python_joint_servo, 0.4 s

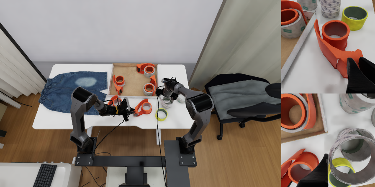R joints 20 100 -56 -7 41 39, 317 -207 131, 15 -2 -99, -23 -97 -1, 86. L joints -30 116 -28 48 -51 -2, 224 24 87, 20 -79 -57, -97 -24 0, 12. Camera -163 -19 1061, 48 -1 -88, 0 -100 1
right.servo_j([0.353, 1.754, -0.977, -0.117, 0.707, 0.675])
right.gripper.move(0.086)
left.servo_j([-0.522, 2.022, -0.481, 0.832, -0.884, -0.040])
left.gripper.move(0.012)

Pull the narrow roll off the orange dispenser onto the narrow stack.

right.servo_j([0.298, 1.778, -0.943, -0.146, 0.664, 0.748])
right.gripper.move(0.062)
